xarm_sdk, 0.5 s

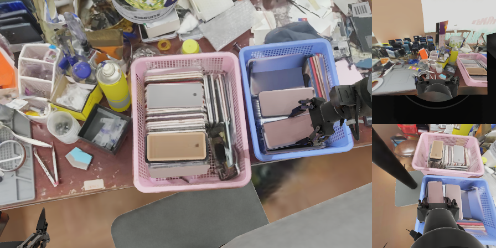R 271 -321 96, 7 40 -91, 98 -18 0, 67. L 293 322 231, 78 -24 -57, -29 -96 0, 89. Camera 126 25 1090, 25 -10 -96, -36 -93 0
right.set_servo_cartesian([270.9, -320.9, 96.3, 179.8, -23.9, 80.0])
right.set_gripper_position(640)
left.set_servo_cartesian([292.8, 322.0, 231.1, 179.5, -55.0, -16.5])
left.set_gripper_position(850)

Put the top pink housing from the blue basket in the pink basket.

right.set_servo_cartesian([289.8, -296.7, 162.0, 180.0, -24.1, 77.6])
right.set_gripper_position(526)
